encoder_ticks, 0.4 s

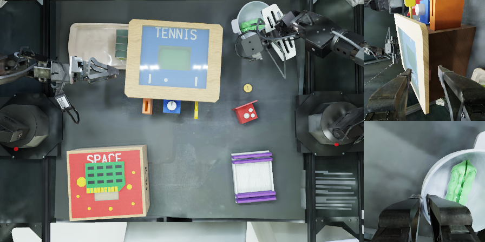R joints -52 0 38 -3 42 -74, 264 -271 61, 15 7 -99, 89 42 17, 3. L joints 60 -11 65 81 -59 52, 140 179 155, -7 -94 -34, 3 34 -94, 36. Camera -10 6 886, 3 -2 -100, -1 -100 2
1456,2049,2481,2017,2526,1208,3,2736,1920,2792,2974,1375,2641,36

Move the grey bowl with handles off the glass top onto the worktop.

1457,2069,2492,2014,2495,1213,0,2736,1920,2792,2974,1375,2641,35
